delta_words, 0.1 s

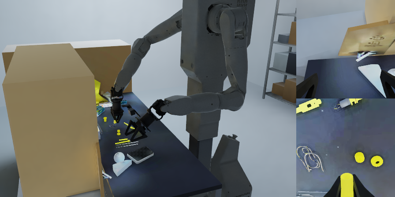R -211 797 1738, -1 100 1, 40 1 -92, 16. L -89 645 1224, -72 59 -35, -34 14 93, 89. Base. Camera 869, 0 34 94, 100 0 0

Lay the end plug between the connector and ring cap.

R right 22 down 3 near 47 tipaway 0 close 10 L right 0 B500500500
